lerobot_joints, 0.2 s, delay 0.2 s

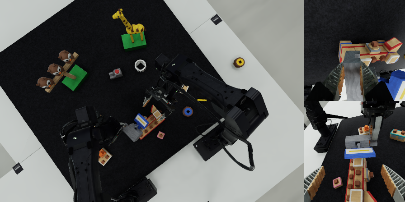R joints 13 113 83 -76 -66 -90, 288 -52 188, -30 88 -38, 94 20 -29, 84. L joints -15 107 86 -72 25 -32, 303 103 131, -18 -38 -91, 31 -90 31, 22. Camera 294 -49 833, 5 -3 -100, -57 -82 0
{"right_j1.pos": 12.8, "right_j2.pos": 113.2, "right_j3.pos": 82.9, "right_j4.pos": -76.4, "right_j5.pos": -66.0, "right_j6.pos": -90.1, "right_grip.pos": 93, "left_j1.pos": -15.5, "left_j2.pos": 107.4, "left_j3.pos": 86.2, "left_j4.pos": -71.9, "left_j5.pos": 24.9, "left_j6.pos": -31.8, "left_grip.pos": 24}

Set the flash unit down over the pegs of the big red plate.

{"right_j1.pos": 12.8, "right_j2.pos": 113.0, "right_j3.pos": 82.9, "right_j4.pos": -76.4, "right_j5.pos": -65.9, "right_j6.pos": -90.1, "right_grip.pos": 93, "left_j1.pos": -16.6, "left_j2.pos": 106.8, "left_j3.pos": 89.0, "left_j4.pos": -72.6, "left_j5.pos": 27.9, "left_j6.pos": -30.9, "left_grip.pos": 0}
